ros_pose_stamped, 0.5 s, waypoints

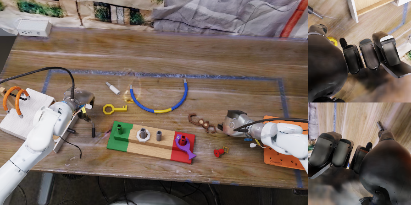R 533 -296 54, 46 -20 -87, -40 -92 0, 27, tips 0 -143 243, -1 -180 243, 9 -146 145, 33 -145 138, 48 -147 128. L 544 264 71, 0 6 -100, 100 8 0, 34, tips -38 148 232, -37 191 232, -13 155 133, 7 158 128, 24 168 121. Camera -8 -32 1105, 51 4 -86, 8 -100 0
right_pose: {position: {x: 0.5334, y: -0.2958, z: 0.0542}, orientation: {x: 0.947, y: -0.196, z: 0.251, w: 0.051}}
right_gripper: {position: 0.0267}
right_thumb: {thumb_x: -0.0005, thumb_y: -0.1430, thumb_z: 0.2431}
right_index: {index_x: -0.0008, index_y: -0.1798, index_z: 0.2434}
right_middle: {middle_x: 0.0090, middle_y: -0.1457, middle_z: 0.1446}
right_ring: {ring_x: 0.0329, ring_y: -0.1454, ring_z: 0.1377}
right_little: {little_x: 0.0482, little_y: -0.1473, little_z: 0.1282}
left_pose: {position: {x: 0.5443, y: 0.2641, z: 0.0712}, orientation: {x: -0.677, y: -0.736, z: -0.021, w: 0.022}}
left_gripper: {position: 0.0340}
left_thumb: {thumb_x: -0.0380, thumb_y: 0.1476, thumb_z: 0.2322}
left_index: {index_x: -0.0374, index_y: 0.1914, index_z: 0.2320}
left_middle: {middle_x: -0.0129, middle_y: 0.1552, middle_z: 0.1332}
left_ring: {ring_x: 0.0072, ring_y: 0.1584, ring_z: 0.1281}
left_little: {little_x: 0.0237, little_y: 0.1683, little_z: 0.1208}

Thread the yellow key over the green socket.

right_pose: {position: {x: 0.5335, y: -0.2959, z: 0.0541}, orientation: {x: 0.946, y: -0.196, z: 0.252, w: 0.052}}
right_gripper: {position: 0.0290}
right_thumb: {thumb_x: -0.0004, thumb_y: -0.1432, thumb_z: 0.2430}
right_index: {index_x: -0.0007, index_y: -0.1797, index_z: 0.2434}
left_pose: {position: {x: 0.6051, y: 0.1592, z: 0.0417}, orientation: {x: -0.676, y: -0.726, z: -0.084, w: 0.095}}
left_gripper: {position: 0.0324}
left_thumb: {thumb_x: -0.0380, thumb_y: 0.1475, thumb_z: 0.2322}
left_middle: {middle_x: -0.0129, middle_y: 0.1552, middle_z: 0.1333}
